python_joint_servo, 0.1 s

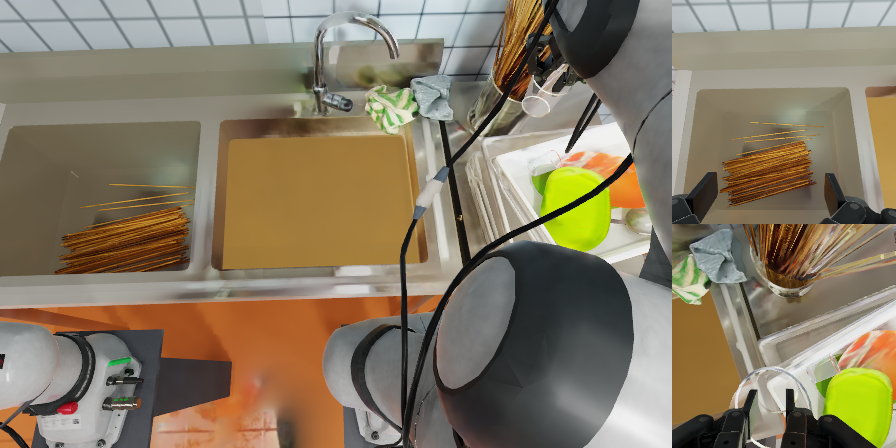R joints 5 -19 -31 -124 -11 109 -7, 413 -549 357, 3 -3 -100, -26 -96 2, 27. L joints 3 -63 8 -160 4 123 7, 345 362 389, 45 0 -89, -1 -100 -1, 90. Camera -11 -193 882, 35 -1 -94, -2 -100 0
right.servo_j([0.082, -0.327, -0.544, -2.162, -0.187, 1.894, -0.119])
right.gripper.move(0.027)
left.servo_j([0.057, -1.098, 0.132, -2.789, 0.074, 2.145, 0.126])
left.gripper.move(0.090)

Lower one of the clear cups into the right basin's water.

right.servo_j([0.101, -0.427, -0.416, -2.266, -0.221, 1.859, 0.064])
right.gripper.move(0.028)
